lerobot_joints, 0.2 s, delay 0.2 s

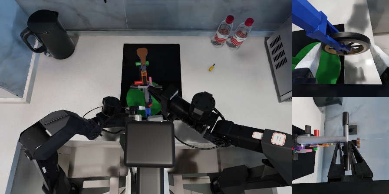R joints 54 78 -49 -28 -10 -92, 301 -44 342, 67 72 -19, 26 2 97, 8. L joints -43 106 -38 -41 -31 48, 251 -23 123, 8 -89 -45, -97 3 -24, 79. Camera 74 -20 929, 32 0 -95, -4 -100 -1
{"right_j1.pos": 54.2, "right_j2.pos": 77.9, "right_j3.pos": -49.4, "right_j4.pos": -27.6, "right_j5.pos": -9.7, "right_j6.pos": -92.4, "right_grip.pos": 8, "left_j1.pos": -43.1, "left_j2.pos": 105.8, "left_j3.pos": -37.9, "left_j4.pos": -41.3, "left_j5.pos": -30.7, "left_j6.pos": 47.6, "left_grip.pos": 78}

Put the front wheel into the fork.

{"right_j1.pos": 54.2, "right_j2.pos": 77.9, "right_j3.pos": -49.4, "right_j4.pos": -27.6, "right_j5.pos": -9.7, "right_j6.pos": -92.4, "right_grip.pos": 0, "left_j1.pos": -43.2, "left_j2.pos": 104.0, "left_j3.pos": -39.8, "left_j4.pos": -37.7, "left_j5.pos": -31.0, "left_j6.pos": 47.8, "left_grip.pos": 38}
